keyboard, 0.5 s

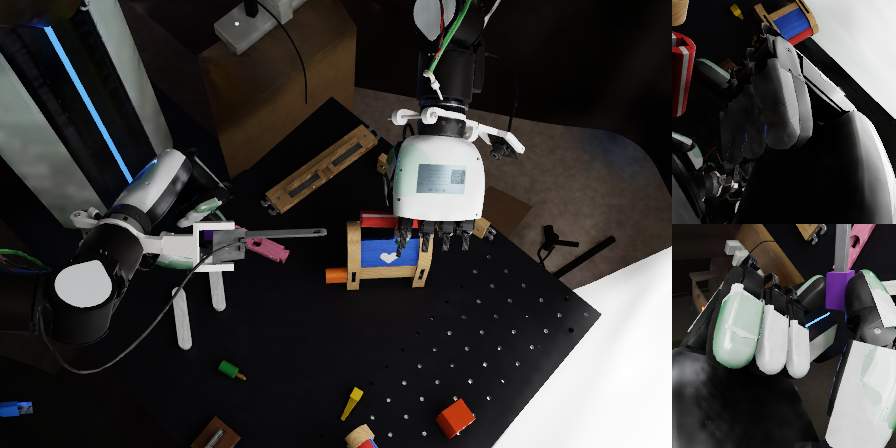R -144 790 337, 20 98 3, 1 3 -100, 15, tips 38 92 68, 39 52 72, 24 75 5, 40 72 -8, 55 70 -20. L 75 764 346, -47 88 -2, 4 0 -100, 16, tips 17 -94 80, 18 -50 80, 14 -73 18, 31 -73 7, 48 -74 -3. Camera 913, 0 91 41, 100 0 0

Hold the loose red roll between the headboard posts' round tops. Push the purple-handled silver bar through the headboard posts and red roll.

R> x15 L> d5 f4 q1 l6 x16
